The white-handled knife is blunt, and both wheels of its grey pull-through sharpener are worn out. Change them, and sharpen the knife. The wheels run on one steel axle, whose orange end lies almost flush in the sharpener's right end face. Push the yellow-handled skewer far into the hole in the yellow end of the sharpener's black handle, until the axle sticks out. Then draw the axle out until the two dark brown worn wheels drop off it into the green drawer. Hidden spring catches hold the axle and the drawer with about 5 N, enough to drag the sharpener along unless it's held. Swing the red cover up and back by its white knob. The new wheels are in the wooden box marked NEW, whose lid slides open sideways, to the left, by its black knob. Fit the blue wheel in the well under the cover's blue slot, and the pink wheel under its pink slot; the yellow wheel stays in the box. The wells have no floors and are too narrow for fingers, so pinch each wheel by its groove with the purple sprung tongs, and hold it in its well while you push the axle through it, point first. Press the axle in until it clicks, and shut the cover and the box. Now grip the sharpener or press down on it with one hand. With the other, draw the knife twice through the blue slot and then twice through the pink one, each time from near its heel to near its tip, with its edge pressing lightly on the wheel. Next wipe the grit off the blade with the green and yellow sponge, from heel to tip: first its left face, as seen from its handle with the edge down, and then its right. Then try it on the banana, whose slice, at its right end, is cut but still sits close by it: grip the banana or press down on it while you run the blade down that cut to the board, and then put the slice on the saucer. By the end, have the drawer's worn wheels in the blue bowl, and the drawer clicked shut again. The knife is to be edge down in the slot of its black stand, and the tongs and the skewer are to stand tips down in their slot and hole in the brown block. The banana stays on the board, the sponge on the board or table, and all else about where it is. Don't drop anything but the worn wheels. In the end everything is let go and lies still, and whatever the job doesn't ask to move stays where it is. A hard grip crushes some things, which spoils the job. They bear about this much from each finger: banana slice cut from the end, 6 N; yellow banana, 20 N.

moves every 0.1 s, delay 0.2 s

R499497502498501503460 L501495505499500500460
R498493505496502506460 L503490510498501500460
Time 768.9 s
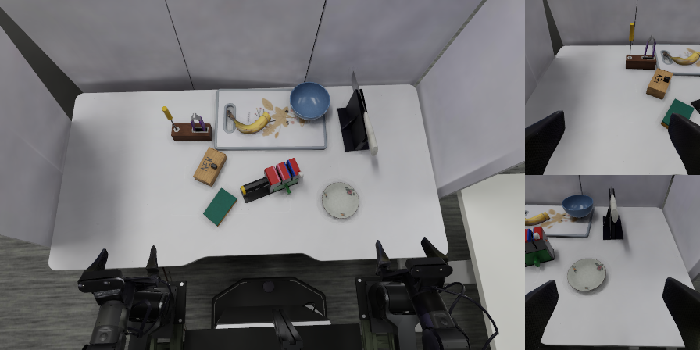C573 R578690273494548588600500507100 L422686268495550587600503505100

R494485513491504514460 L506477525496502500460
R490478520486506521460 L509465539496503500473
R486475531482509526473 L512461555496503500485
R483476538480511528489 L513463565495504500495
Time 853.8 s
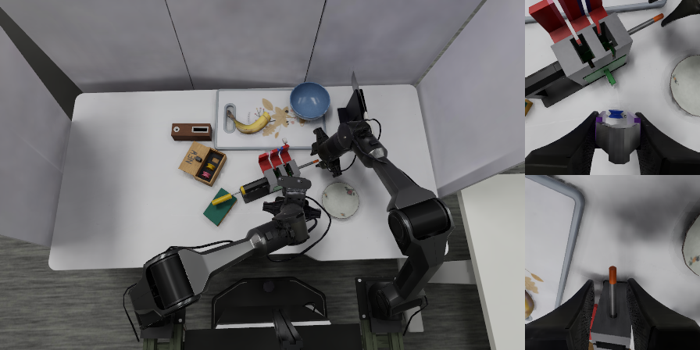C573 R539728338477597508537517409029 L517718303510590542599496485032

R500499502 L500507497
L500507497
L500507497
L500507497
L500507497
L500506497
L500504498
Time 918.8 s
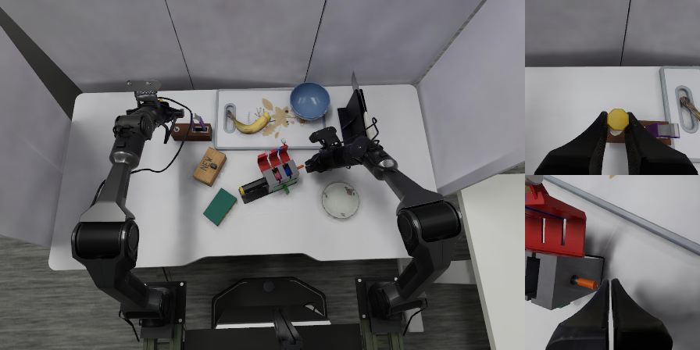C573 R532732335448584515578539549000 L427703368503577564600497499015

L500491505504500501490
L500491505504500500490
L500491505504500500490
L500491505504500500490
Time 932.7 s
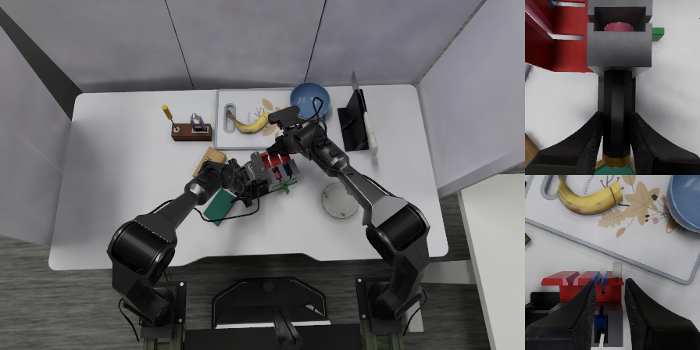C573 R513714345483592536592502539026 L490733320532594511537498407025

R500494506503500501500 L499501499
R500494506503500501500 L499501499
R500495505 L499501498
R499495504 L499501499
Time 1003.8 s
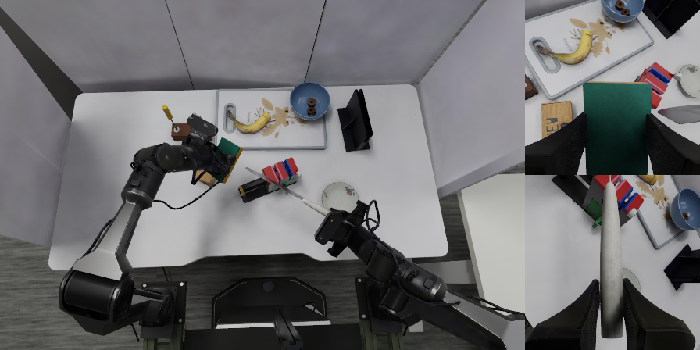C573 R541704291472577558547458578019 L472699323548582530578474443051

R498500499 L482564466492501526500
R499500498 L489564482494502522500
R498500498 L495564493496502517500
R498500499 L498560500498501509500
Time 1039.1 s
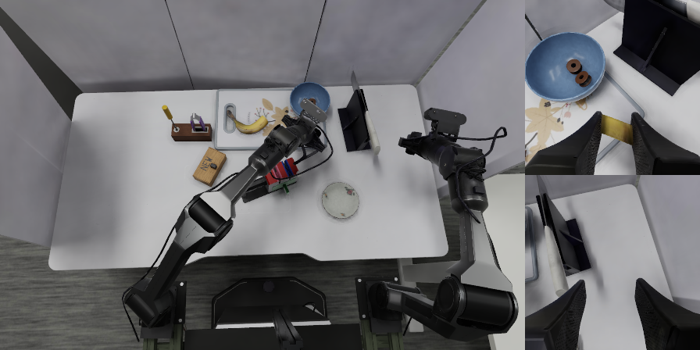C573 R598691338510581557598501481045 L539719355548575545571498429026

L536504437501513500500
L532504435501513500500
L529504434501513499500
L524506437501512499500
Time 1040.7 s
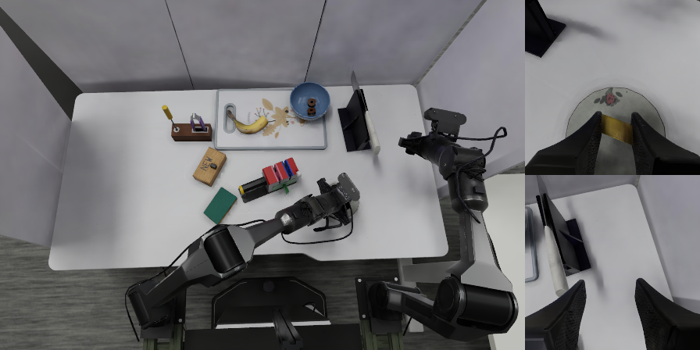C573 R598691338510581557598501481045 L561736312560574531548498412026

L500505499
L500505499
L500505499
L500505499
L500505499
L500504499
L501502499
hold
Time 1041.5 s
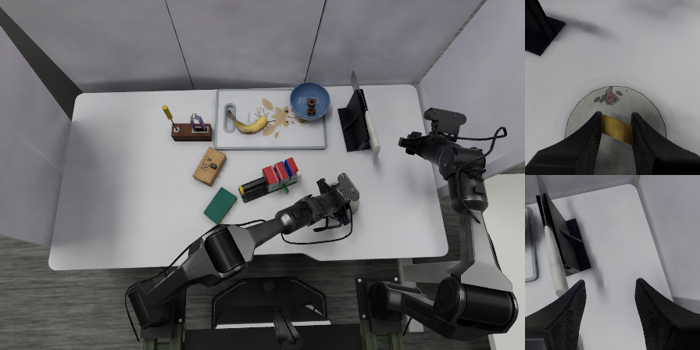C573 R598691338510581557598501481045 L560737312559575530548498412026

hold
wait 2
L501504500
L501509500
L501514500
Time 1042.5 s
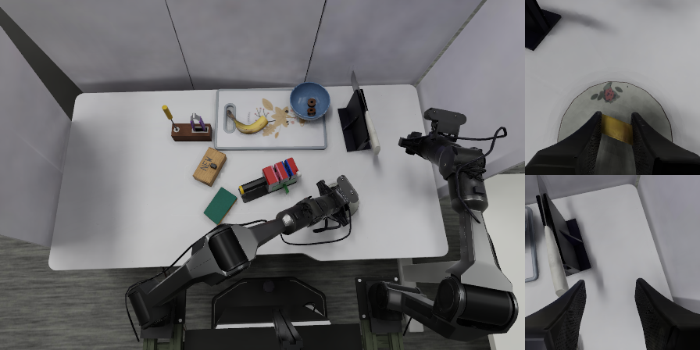C573 R598691338510581557598501481045 L561742312559574530547498412026

L500504500
L499502500
hold
L499501500500500500515
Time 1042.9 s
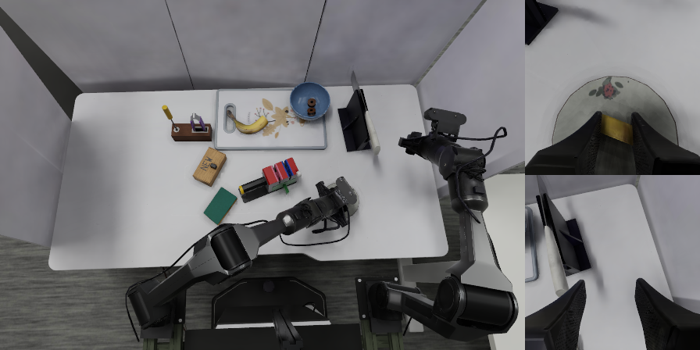C573 R598691338510581557598501481045 L561744312559575530547499412026

L499501500500500500515
L499501500500500500508
hold
L499502499
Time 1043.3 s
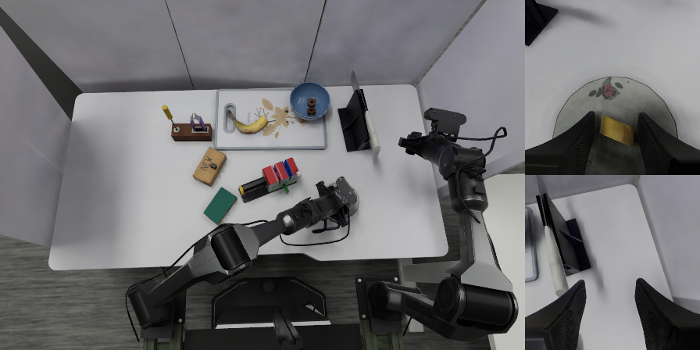C573 R598691338510581557598501481045 L561744312560574531547499412040

L499502499
L499501499
hold
L496496498
L494490497
L491480495
L490470495
L487465493
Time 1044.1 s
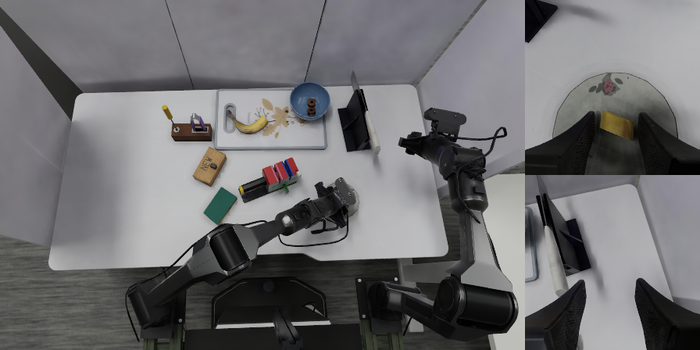C573 R598691338510581557598501481045 L560743311559575530547499412040

L485464492
L481458490
L479453489
L477448488
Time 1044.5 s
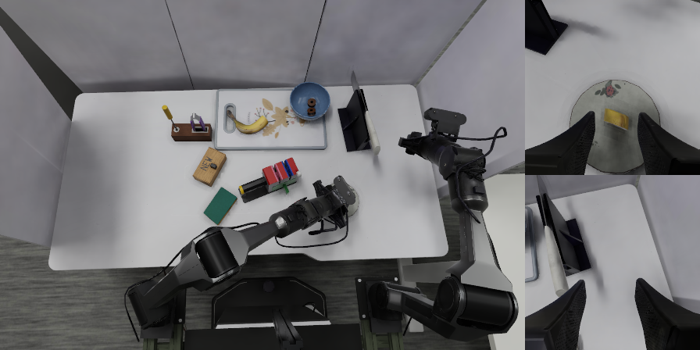C573 R598691338510581557598501481045 L556731309560574531547499411040

L476446488
L475448487
L475451487
L480463490
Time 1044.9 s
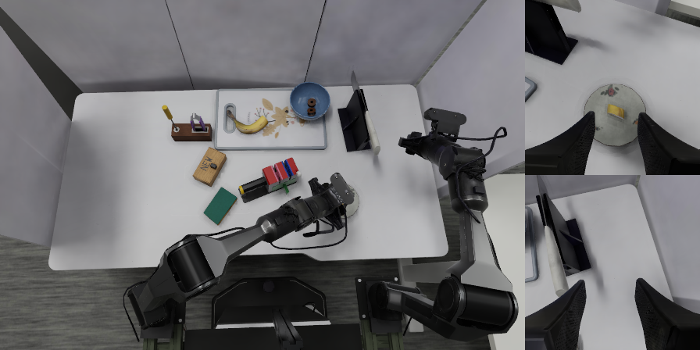C573 R598691338510581557598501481045 L549710305561573531546499411040

L484474492
L490487495
L494494497
L496498498
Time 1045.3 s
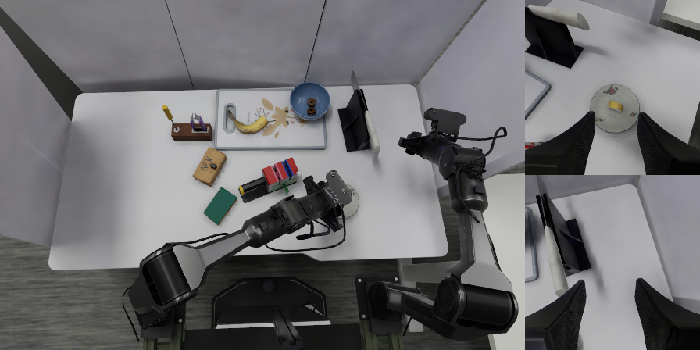C573 R598691338510581557598501481045 L546702303560574531546499411040

L497498499
L497498499
L497498499
L497498499
L497498499
L497498499
L498498499
hold
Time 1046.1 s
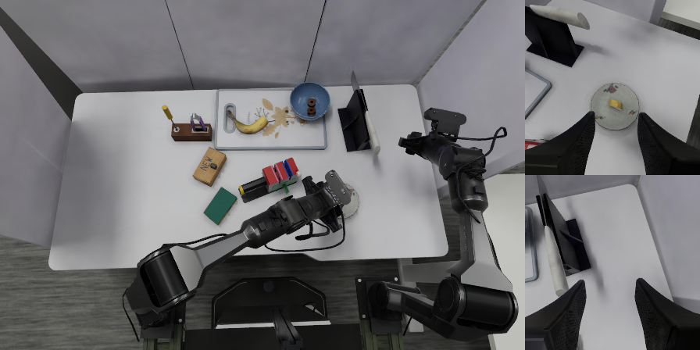C573 R598691338510581557598501481045 L545702303560574531546499411040

hold
hold
hold
hold
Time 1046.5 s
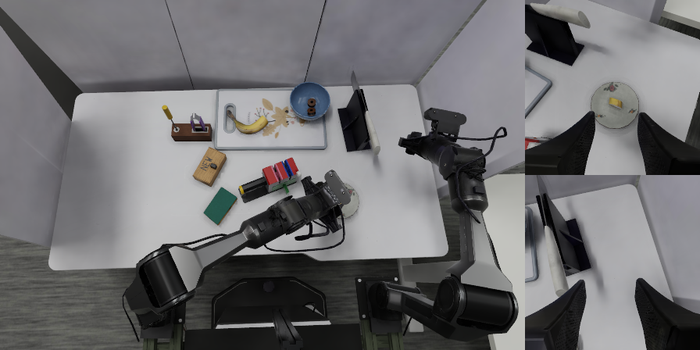C573 R598691338510581557598501481045 L545702303560574530547499412040

hold
hold
hold
hold
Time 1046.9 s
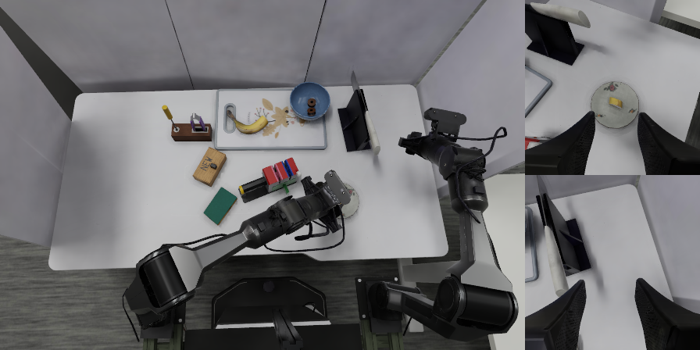C573 R598691338510581557598501481045 L545702303559574530547499412040

hold
hold
hold
hold
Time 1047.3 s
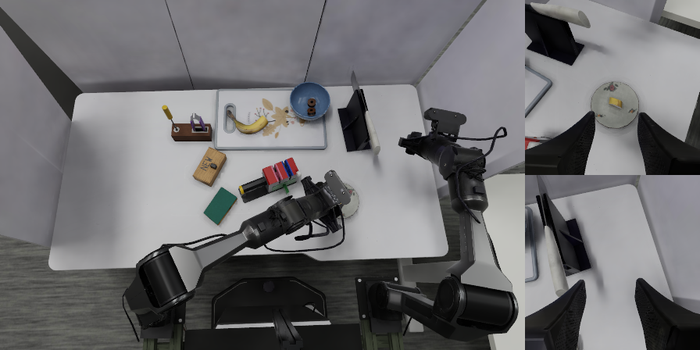C573 R598691338510581557598501481045 L545702303559574530547499412040

hold
hold
hold
hold
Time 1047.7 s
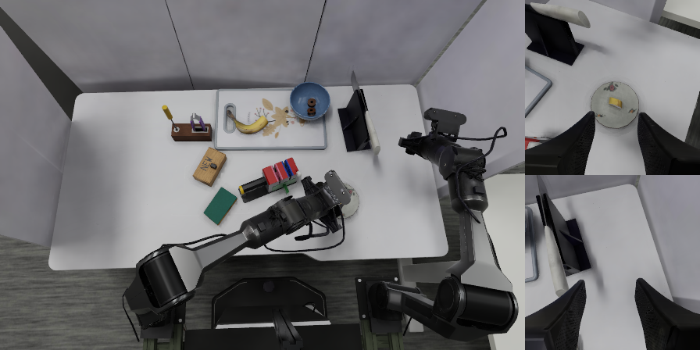C573 R598691338510581557598501481045 L545702303559574530547499412040

done
